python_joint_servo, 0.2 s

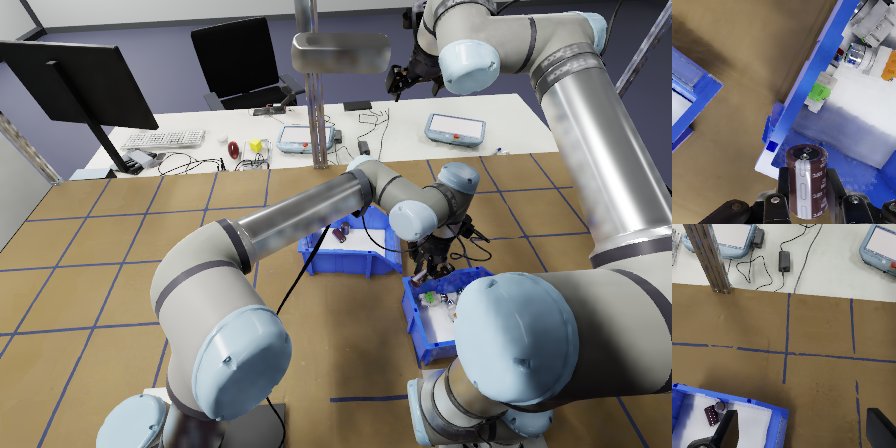R joints 90 -92 73 -101 -90 -6, 579 -243 547, 50 0 -87, 9 -99 5, 88. L joints -143 -123 -66 -88 89 5, 308 -260 197, -8 7 -99, -84 -55 3, 27. Camera -125 -33 915, 66 -1 -75, -5 -100 -3
right.servo_j([1.573, -1.613, 1.277, -1.767, -1.576, -0.097])
right.gripper.move(0.088)
left.servo_j([-2.501, -2.151, -1.148, -1.531, 1.557, 0.080])
left.gripper.move(0.027)

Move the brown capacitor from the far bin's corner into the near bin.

left.servo_j([-2.603, -2.165, -1.129, -1.503, 1.553, -0.189])
left.gripper.move(0.000)
